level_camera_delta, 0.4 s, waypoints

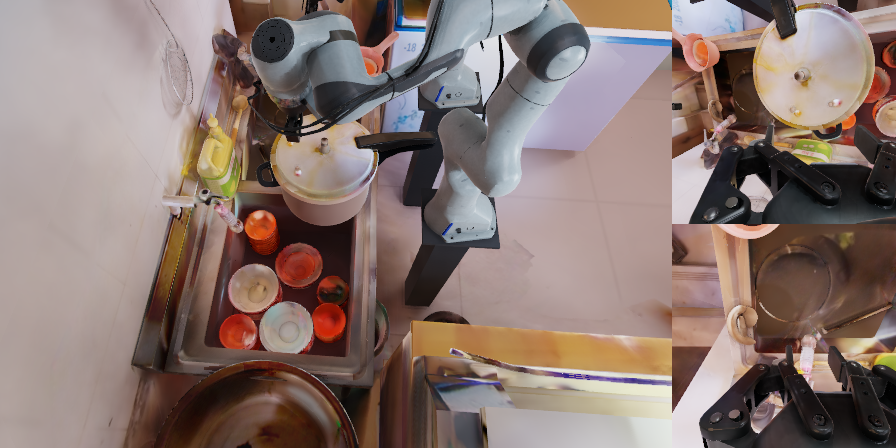R -81 934 1179, -19 98 -8, -2 -8 -100, 43. L -75 775 680, 5 93 37, -13 38 -92, 87. Camera 1211, 1 89 46, 100 -1 0

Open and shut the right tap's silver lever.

R423493480509507505501 L500500500500500500500
